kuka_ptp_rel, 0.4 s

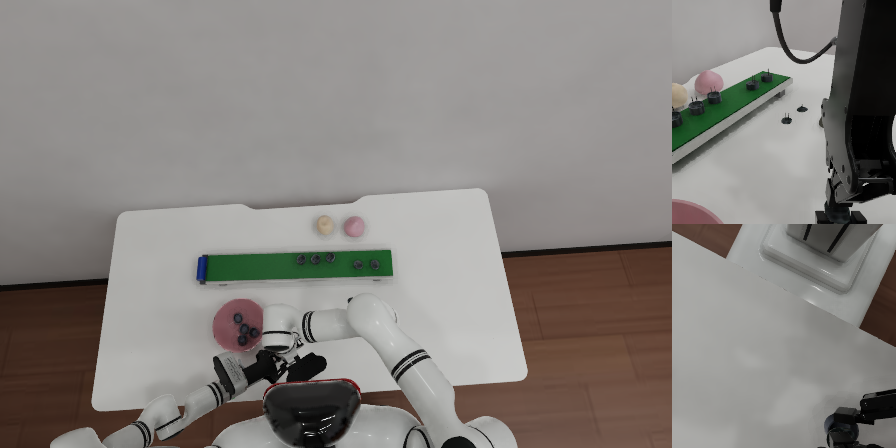R joints 98 120 -158 -56 88 63 239, 231 85 83, 0 5 -100, -48 87 4, 1. L joints -3 -85 160 77 -13 26 -13, 223 98 60, 41 -75 -52, -88 -48 0, 23. Camera 65 -43 1296, 40 -2 -92, -8 -100 -1

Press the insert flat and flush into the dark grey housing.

R: PTP_REL {A1 -5.44, A2 -6.63, A3 -2.28, A4 -10.26, A5 -3.90, A6 -5.19, A7 3.56}
R: GRIP(0.0)
L: GRIP(17.4)
